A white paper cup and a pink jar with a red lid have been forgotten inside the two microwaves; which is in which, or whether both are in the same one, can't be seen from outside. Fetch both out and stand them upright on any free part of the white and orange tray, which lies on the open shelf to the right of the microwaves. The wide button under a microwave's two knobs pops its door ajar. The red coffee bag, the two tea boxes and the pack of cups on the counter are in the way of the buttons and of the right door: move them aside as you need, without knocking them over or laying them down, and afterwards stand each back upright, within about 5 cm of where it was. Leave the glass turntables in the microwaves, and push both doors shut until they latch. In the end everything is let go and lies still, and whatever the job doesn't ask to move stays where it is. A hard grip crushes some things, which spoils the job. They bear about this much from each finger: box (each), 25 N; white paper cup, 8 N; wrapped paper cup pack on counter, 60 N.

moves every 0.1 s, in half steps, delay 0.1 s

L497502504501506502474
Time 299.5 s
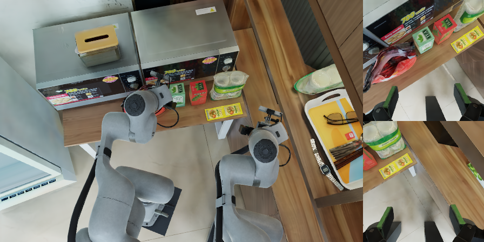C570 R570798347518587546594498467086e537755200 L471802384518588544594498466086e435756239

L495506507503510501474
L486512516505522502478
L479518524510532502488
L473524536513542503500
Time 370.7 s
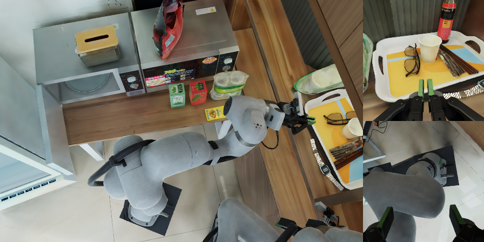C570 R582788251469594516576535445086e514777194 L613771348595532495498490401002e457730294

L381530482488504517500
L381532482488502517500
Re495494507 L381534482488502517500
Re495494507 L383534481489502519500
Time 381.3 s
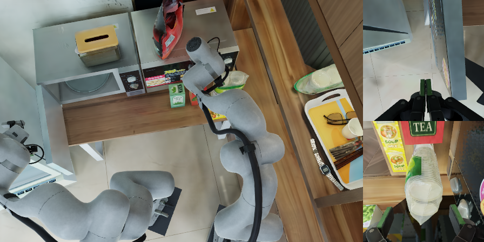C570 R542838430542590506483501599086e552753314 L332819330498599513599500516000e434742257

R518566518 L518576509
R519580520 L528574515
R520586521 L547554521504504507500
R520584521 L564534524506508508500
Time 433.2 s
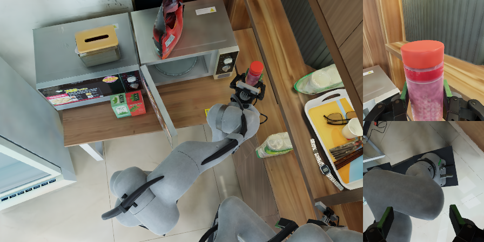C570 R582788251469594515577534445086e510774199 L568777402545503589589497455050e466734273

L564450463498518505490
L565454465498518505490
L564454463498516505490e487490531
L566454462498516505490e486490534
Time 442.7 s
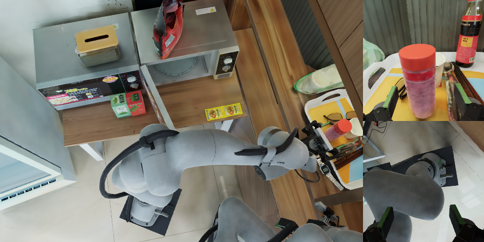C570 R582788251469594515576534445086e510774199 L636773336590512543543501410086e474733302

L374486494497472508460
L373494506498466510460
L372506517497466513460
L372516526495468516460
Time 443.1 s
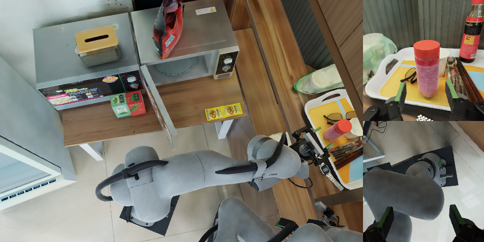C570 R582788251469594515576534445086e510774199 L623771334584515552553500415058e465732283

L375520532493470517460
L377522535489472519460e438530399
L381524535487476518466e427522436
L386528531485482519476
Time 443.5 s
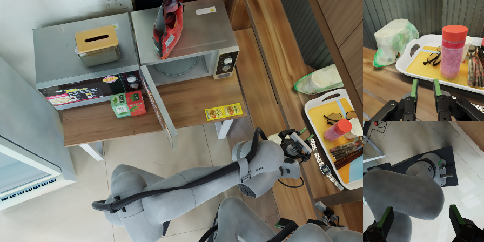C570 R582788251469594515576534445086e510774199 L607774338572525564566502425019e458735268

L392532525482486518486
L394534525480488519495
L398534525480488519500
L399534522479490517500
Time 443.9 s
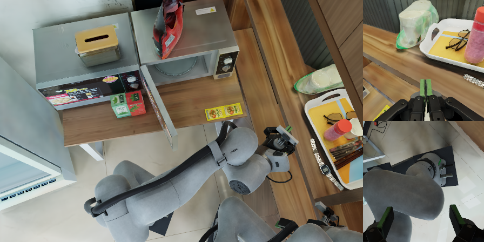C570 R582788251469594515576534445086e510774199 L592778344563537568572502431000e447735266

L401532521479490517500
L401530521479492517500
L401526521479492515500
L403524520479494515500
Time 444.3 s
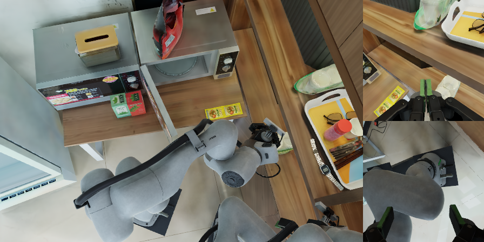C570 R582788251469594515576534445086e510774199 L579783349555551567577502436000e435736271

L403524520478494514500
L404522519478496514500
L403522517479496513500
L403520517479498513500
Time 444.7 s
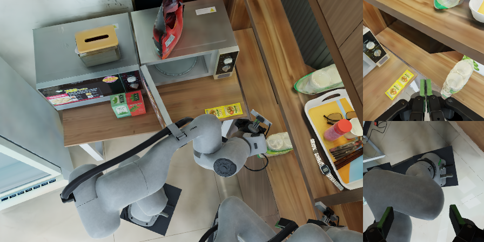C570 R582788251469594515576534445086e510774199 L565788354546563563579503439000e425737274

R496500506 L405518516479498511500
R492500511498496496500 L406518518479498511500e430534504
R488500515499494494500 L408518517478498509500e436534501
R476502532497488486500 L409518519479498508500
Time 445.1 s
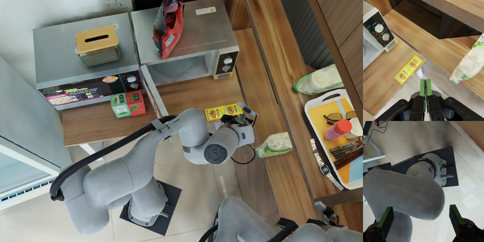C570 R582788251469594516577534446086e510774199 L550793358538573557581503442000e416741276

R464506549495482478500 L409516519479498508500
R455510565493476468500 L411516518479500508500
R450514574494472461500 L412516517479500508500
R450520579494468458500 L412514517480500505500
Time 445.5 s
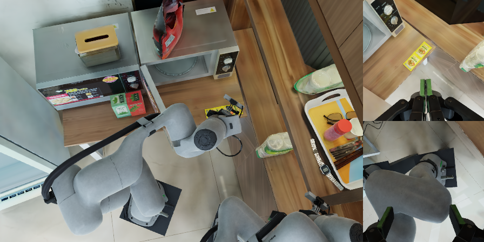C570 R576787258474596510583527451086e508776200 L536797363530581550583504444000e410744276

R452522578496466457500 L414514516480500505500
R454526577496464457500 L415514518480500505500
R456526576496464457500 L413514519480500505500
R456528576494462456500 L415514523480498505500
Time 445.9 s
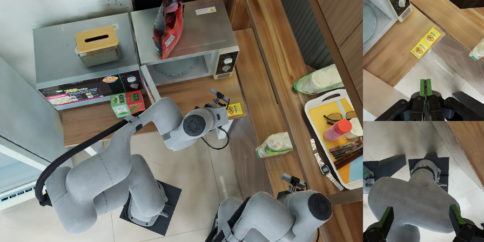C570 R568789269490600502592510463086e505781199 L522801366524588542583503445000e404748276

R458530577492462457500 L412514526480498505500
R460532576489462456500 L412512529482498505500
R463534577487462457500 L411510532483498506500
R463536577486462458500e536500473 L412508533483496506500e496510479
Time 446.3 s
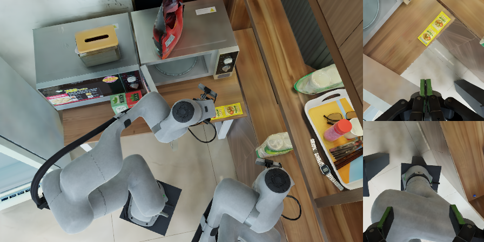C570 R560792281509599496597490480086e506784197 L509806369518593532584502445000e401751275

R465538578484460459500e542484477 L412506533483496506500e502504481
R465538578481460463500 L411504536485496505500
R466538580479460463500 L410504539485496505500
R469540581476460465500 L410504539485496505500
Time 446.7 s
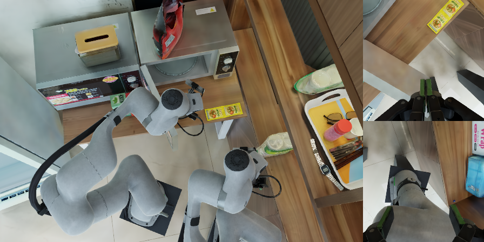C570 R554798291529595490596471498086e509782196 L495810373513596524585502447000e400753273

R473542583472460467500 L409506541483496506500
R474544582469462469500 L408506544484496508500
R475544584468462472500 L405508548485496510500
R475542584464462473500e508404565 L404508550488494511500
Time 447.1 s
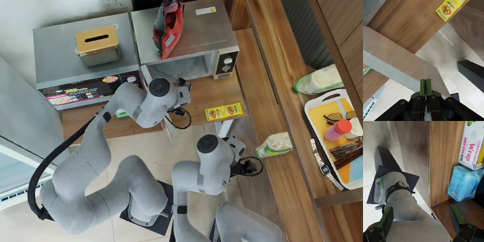C570 R550805302546587484588457519086e510774199 L482813375510599514585499448000e401753272

R477540588463462476500e507402580 L401510552488494511500
R486538588461464477500 L399510553487494513500e535466516
R492538591458464479500 L397510554487496513500e539462520
R499538592455466482500 L399510553487496513500
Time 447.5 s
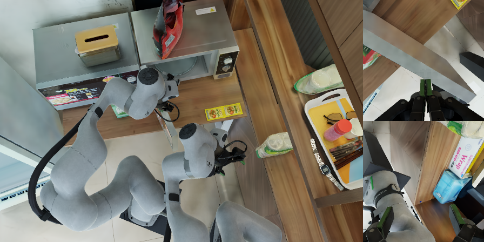C570 R547814312557579478579454541086e510763209 L469816379506600505586498449000e403751273

R505540594454466485500 L401510552487496513500
R510540596453466492500 L416506547490496512500
R513540597453466497500 L432502543494496510500
R518540594454466503500 L455496534498498510500
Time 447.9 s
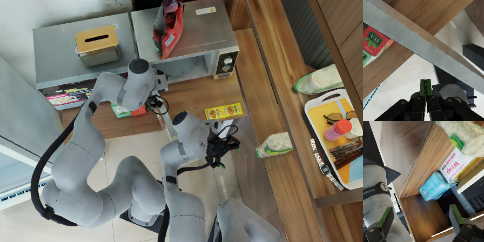C570 R548822323565569470569462561086e509751227 L457820383502600497587497451000e406747276

R523540594454466507500 L468492530501498506500
R528538591457466513500 L477488525503498505500
R534538590460466518500 L480488522
R541534587463464523500e588446621 L481488521
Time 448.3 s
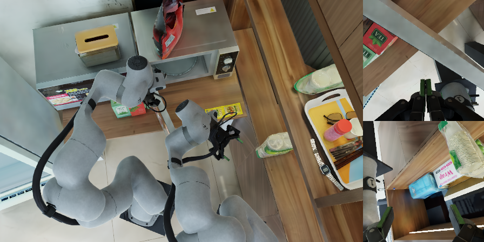C570 R553829334567565463561481577086e513742247 L455820384500600495587498451000e408746277

R547532584466464526500e597452608 L481488521
R552528577471462531500 L484490517
R557526572475460535500 L488494513
R563522562482458536500 L494498505
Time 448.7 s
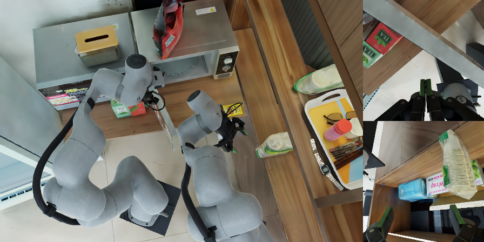C570 R562834343563567461550503586086e524736261 L453819386499600497587499452000e408745278

R571516556489456535500
R578512544494452532500
R582510533498450528500
R583506518507446523500
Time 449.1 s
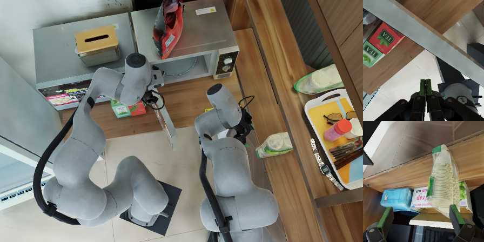C570 R574838351552578466533519593086e533733265 L452819387498600497588500452000e408745278

R583500510513446521500
R581492497519448515500
R571486489522452512500
R552482487521460507500
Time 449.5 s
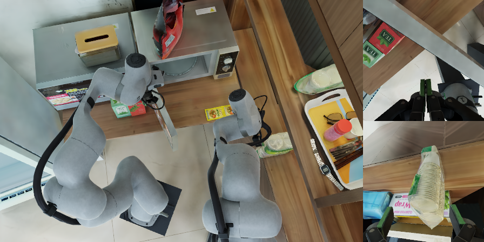C570 R588841353545587480509518598086e534732260 L452819387498600497588500452000e408745278

R538482486520464504500
R527484486519468502500
R521486489518472500500
R515486490515476499500
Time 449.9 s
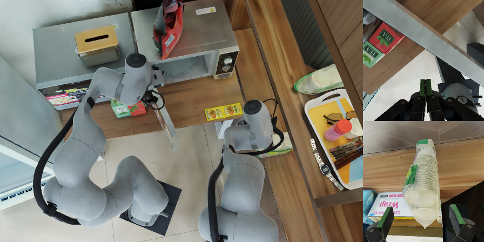C570 R596841351543590493495510599086e531733253 L452819387498600497588500452000e408745278

R510488493513478498500
R503488496513482498500
R501488497513482498500
R502488499513482498500
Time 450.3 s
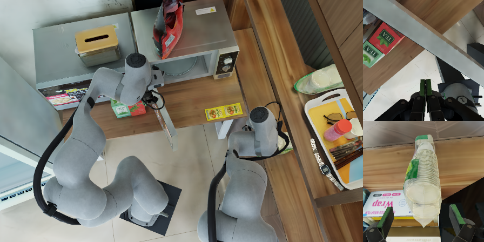C570 R600841350541591499489506599086e530734249 L452819387498600497588500452000e408745278

R504488498511482499500
R499486498511484499500
R494486501508486498500
R488486504507488496500
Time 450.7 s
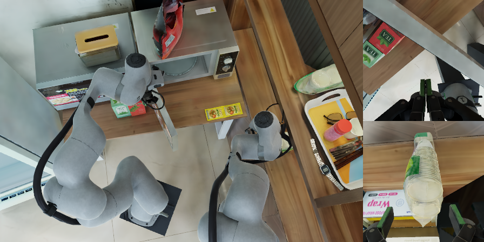C570 R602841349540592503486503599086e530734248 L452819387498600497588500452000e408745278

R485488505507490496500
R485488505505490497500
R484488504505490497500
R487488502504492496500
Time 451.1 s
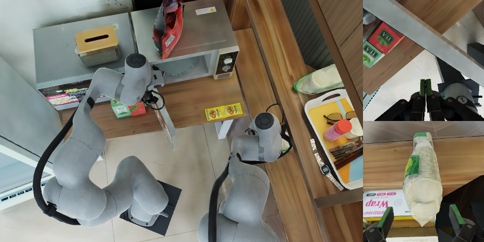C570 R602841349540591505484502599086e530734246 L452819387498600497588500452000e408745278

R493492499503496496500
R497496499
hold
hold
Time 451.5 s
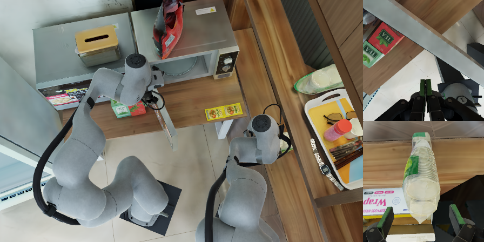C570 R601839349542591508481500598086e528735244 L452819387499600497587500452000e408745278

hold
hold
hold
hold
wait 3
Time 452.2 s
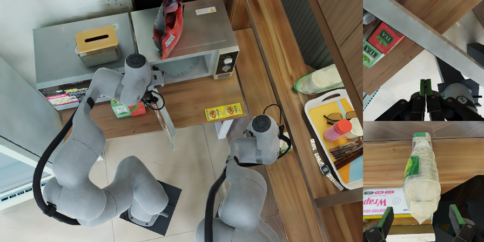C570 R600839349542591508481500598086e528735244 L452819387499600497587500452000e408745278

R502498504
R502496504
R504496503
R504496503
hold
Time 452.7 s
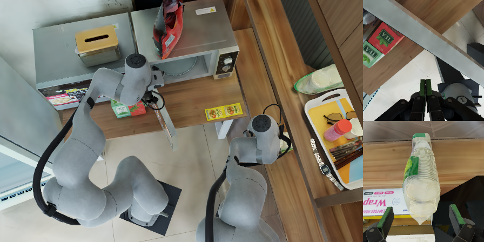C570 R600840349541591508481500598086e529735244 L452819387499600497587500452000e408745278

hold
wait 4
R502508499 L501510502
R502516499 L501522502
R507536501500496500500 L504546503
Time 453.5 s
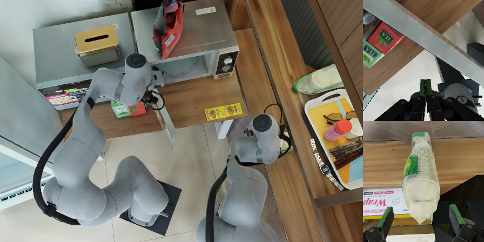C570 R601840349541591508481500598086e529735245 L452819387498600497587500451000e408745278

R513554504 L504568504
R518574504501494497500 L518576513
R521586501499494498500 L530574519
R519586502 L552552523504500500500
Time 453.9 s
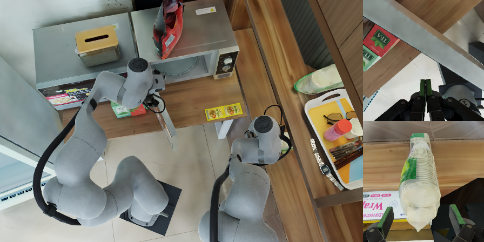C570 R603846350540591509479500598086e532733250 L453826386498600496587500450000e409745279

R514580502501496497500 L570532527507504501500
R508562503 L586518524513510504500
R503546501 L594510518519514506500
R500526500 L601508514523518506500
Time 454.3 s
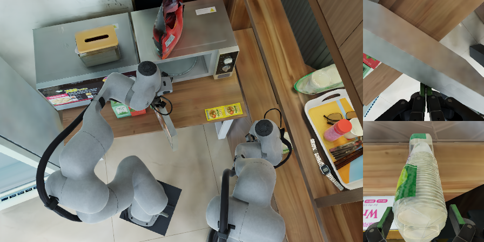C570 R606856351540591509478501598086e537732259 L461831388496600500585503447000e411742282

R497514499 L609508512525520505500
R497506499 L609508517527522504500e529480521
R496504497e504498496 L609508521525522505500e538476526
R496504497501498497460e504498496 L607508529525522505500
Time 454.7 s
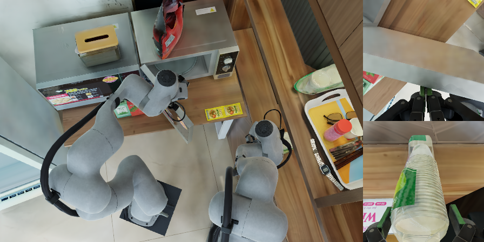C570 R606858351540591509478500597086e539731261 L476831389493599513578513439000e413741285

R496504497501498497460 L605510534525522505500
R495504498502498499460 L604510542525520505500
R495502498502500499460 L604510546523520506500
R493506495500500500460 L601508554523520506500
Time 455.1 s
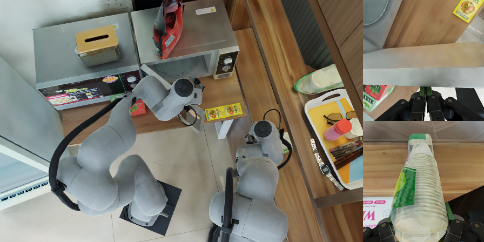C570 R606858351541591510477500597065e539731261 L490832393492596526569524432000e419737289

R493506495501500502460 L600506561523518506500
R493502495501500502460 L599504571523518506500
R493498495499500503460 L597502577523518506500
R493484495 L593502583523518506500
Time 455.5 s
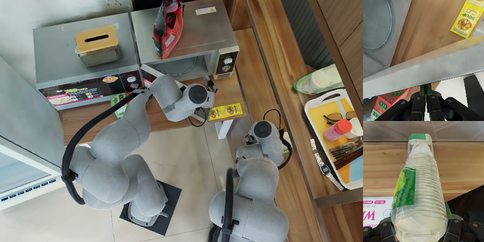C570 R606858351541591510477500597064e539731260 L502833399493592537560534427000e428733294

R496472496 L591502586521518507500
R497464495 L586502591521516505500
R502458495 L586502595521516505500
R504460496 L582504600522516504500
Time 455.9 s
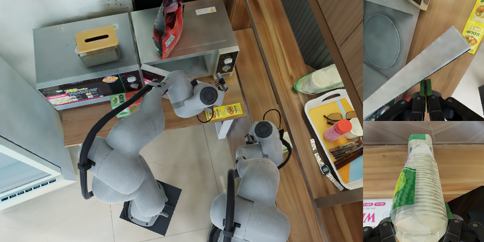C570 R605857351539591510478499597064e540731259 L513833409494588547550543425000e440731301

R506464495 L578504602523516506500
R504470496 L574504606522516504500
R506474495 L568504609522516504500
R506476495 L561504612522516504500
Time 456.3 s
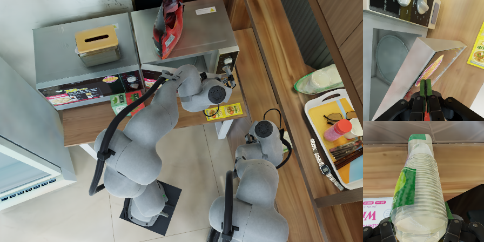C570 R605856351540591511478498597064e538731257 L523833420496583556541553426000e452730307

R506476495 L557504617522516504500
R505478497 L547504615520514504500
R503482501 L538502611516510501500
R502488504 L526502588512506501500
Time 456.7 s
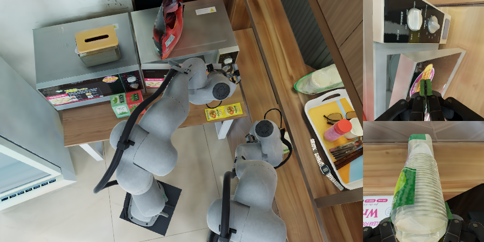C570 R605854350540591510477500597064e537732256 L530833433499577564533560427000e464732314

R502496504 L517500579509504500500
L513498570506504499500
R499504503 L511494562504504500500
R499504503 L506496557
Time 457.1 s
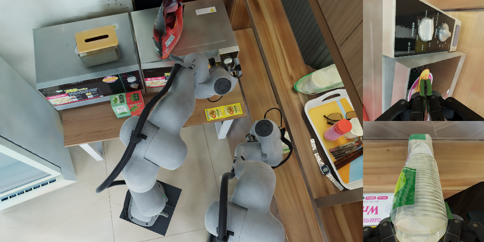C570 R606852350541591510477500597064e536732255 L531834442499575566532563429000e470735318

R499504503 L506496551
R499504503 L505496549
R499506503e515496504 L504494547
R499504503e514496502 L501492551
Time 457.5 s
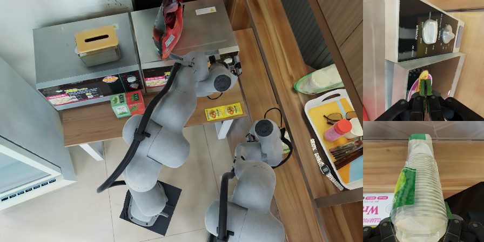C570 R605852350541591509477500597064e536732255 L532834444500575566531563428000e472735319

R501504502 L500492554
L499492556
L499492556
L499492556
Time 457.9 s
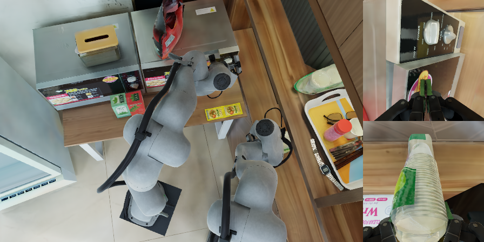C570 R605853351540591509477500597064e537732255 L532835445500575566530562428000e473736320

L498492555
L499492552
L500492549
L500492545
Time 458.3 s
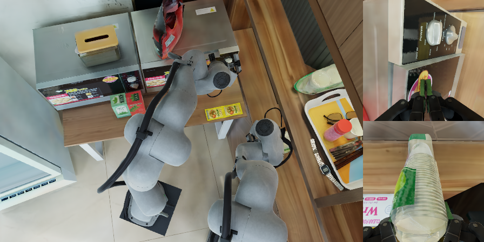C570 R606853351540591509477500597064e538731255 L532835447500575566530563428000e473736321

L499492543
L501492542
L501492542
L500492540
L500492540
L502492539
L500492540
L502492539
L502492539
L502492539
L502492539
L502492539
L500492540
L501492542
L500492545
L500492545
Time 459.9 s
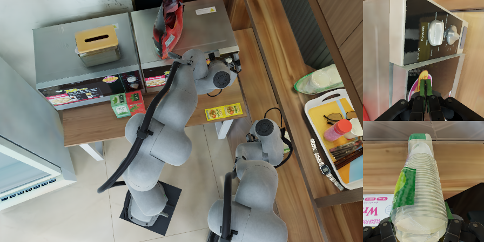C570 R606853351540591509477500597064e538731255 L531835448500575566530563428000e474736321

L500492545
L501492542
L500492540
L500492540
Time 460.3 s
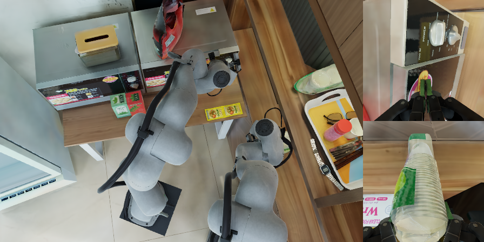C570 R606853351540591509477500597064e538731255 L531835448500575566530563428000e474737322

L501492538
L502492535
L502492530
L500500500500500500500
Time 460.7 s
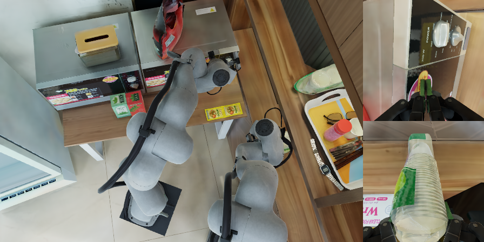C570 R606853351540591509477500597064e538731255 L531835450500575566531563429000e475737322

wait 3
L503494492
L505488484
L503476465500504500500
L499466445498506501500
R493500508 L480464425497514499500
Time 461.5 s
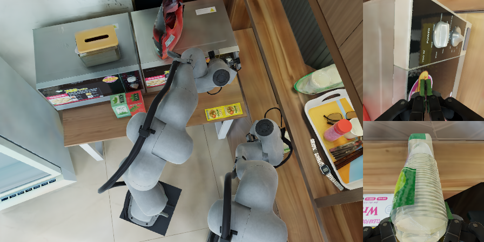C570 R606853351541591509477500597064e538731255 L532834450501575566530563429000e474737322

R488498515 L459472409493518499500
R471494535 L432486400491518496500
R455490557 L416496401489518492500
R441486574 L407504404490516489500
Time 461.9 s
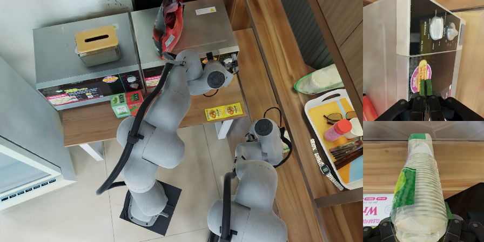C570 R605853351541591510477500597064e537731255 L529830445504575566526563427000e468734318

R434488587 L406508406489516488500
R432492592499504503490 L410512406489514488500
R431494595 L414512409491512487500
R435496598 L418514409491512487532
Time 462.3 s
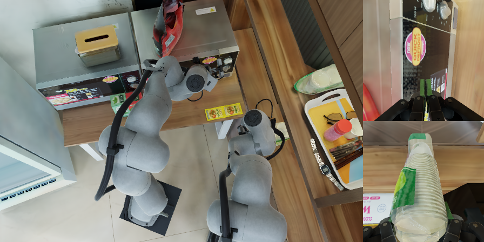C570 R596849361543590510477500597064e538731258 L513830438511577563525559423000e454731311

R438498599 L419514411491512487532
R440498600498502505490 L422514412493512486528
R441500601498502505490 L425514413493510486519
R442500603499504507490 L427514414492510484510
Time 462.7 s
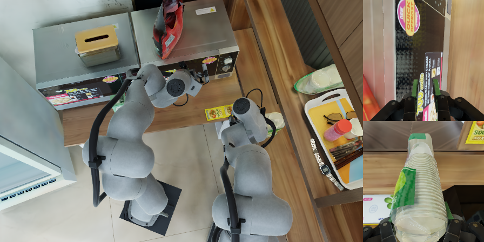C570 R586847373544589510477501597064e543731264 L498831431515578561525556421026e442731305

R443500605499504507490 L428514415493510486500
R444502607500504509490 L432514418492510484500e384532426
R444502607500502509490 L433516417492510484500
R442504608500502509490 L436516418492510484500
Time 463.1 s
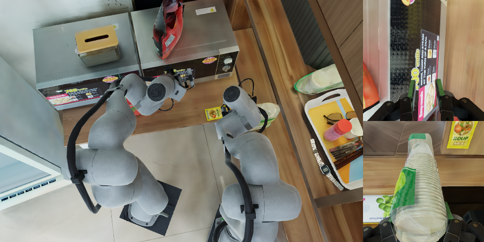C570 R579845385545589510477501597064e551731273 L483832426519578559526554420032e430733297

R440506608500502509490 L439518419492510484500
R434510609498504510490 L441518418492512484500
R432512608498504510490 L443520419492512484500
R432514608498504510490e562556610 L449520421492512484500
